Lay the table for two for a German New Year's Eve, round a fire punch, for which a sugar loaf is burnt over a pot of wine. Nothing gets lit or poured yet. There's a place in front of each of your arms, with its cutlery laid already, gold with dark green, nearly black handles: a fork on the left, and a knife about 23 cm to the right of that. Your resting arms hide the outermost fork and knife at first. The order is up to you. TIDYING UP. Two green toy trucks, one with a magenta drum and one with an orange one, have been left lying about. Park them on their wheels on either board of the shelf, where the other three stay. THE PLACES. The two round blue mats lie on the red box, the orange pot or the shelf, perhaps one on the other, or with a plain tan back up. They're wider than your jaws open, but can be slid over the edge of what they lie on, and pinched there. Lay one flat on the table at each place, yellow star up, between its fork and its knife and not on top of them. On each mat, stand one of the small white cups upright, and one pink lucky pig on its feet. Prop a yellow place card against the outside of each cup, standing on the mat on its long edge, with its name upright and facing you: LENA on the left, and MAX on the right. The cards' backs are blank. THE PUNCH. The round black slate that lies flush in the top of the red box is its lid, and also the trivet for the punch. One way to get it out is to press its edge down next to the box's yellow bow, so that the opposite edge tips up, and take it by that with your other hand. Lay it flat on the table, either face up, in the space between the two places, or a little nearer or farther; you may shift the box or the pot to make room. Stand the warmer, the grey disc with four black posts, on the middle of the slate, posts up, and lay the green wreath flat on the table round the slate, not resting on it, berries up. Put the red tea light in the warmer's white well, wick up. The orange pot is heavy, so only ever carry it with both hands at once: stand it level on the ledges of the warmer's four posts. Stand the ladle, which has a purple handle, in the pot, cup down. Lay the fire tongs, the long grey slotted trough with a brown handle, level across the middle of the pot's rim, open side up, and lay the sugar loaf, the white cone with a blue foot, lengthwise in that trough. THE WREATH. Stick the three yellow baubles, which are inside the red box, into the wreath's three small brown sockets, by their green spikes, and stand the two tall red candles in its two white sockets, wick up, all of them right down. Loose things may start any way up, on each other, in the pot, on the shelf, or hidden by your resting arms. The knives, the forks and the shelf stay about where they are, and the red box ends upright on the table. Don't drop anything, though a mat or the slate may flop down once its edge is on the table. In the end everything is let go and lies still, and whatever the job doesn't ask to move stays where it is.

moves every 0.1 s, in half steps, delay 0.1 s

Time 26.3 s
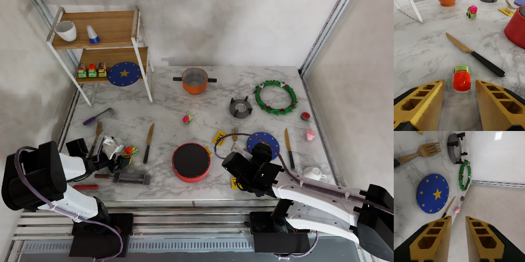C560 R560682338539542582519409538021 L431710347563550560569500427046

hold
hold
L486482490502502499500
L473466480504504499500
L465460469502504499500
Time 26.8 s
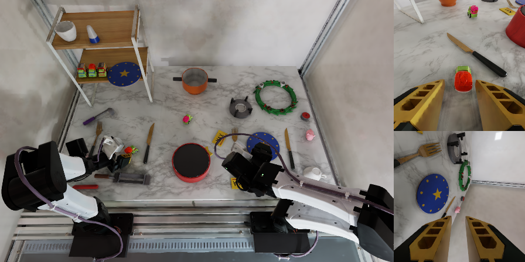C560 R560682338539542582519409538021 L430709347562551560569501428046

L469458464501506496500
L482470460498508493500
L489478457496508493500
L499480466498508491500
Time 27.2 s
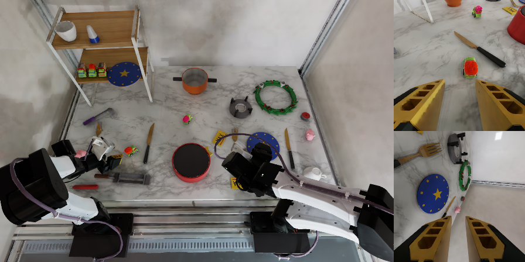C560 R560682337539543582519410538021 L422706344559552561571503429046

L506480479500508492500
L510478488502508492500
L508478494504506493500
L505478497504504493500
